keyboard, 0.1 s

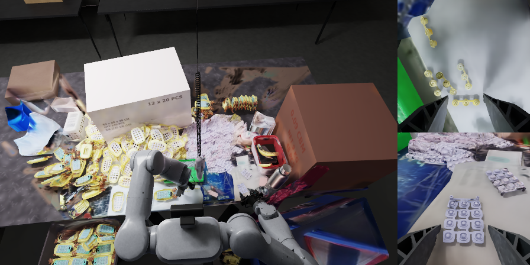R 278 1394 451, -32 60 73, 93 3 38, 55. L -97 1392 461, 0 100 0, -33 0 -94, 40. Camera 1407, 0 85 53, 100 0 0

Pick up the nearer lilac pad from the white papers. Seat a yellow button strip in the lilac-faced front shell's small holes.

R> x12 L> x12
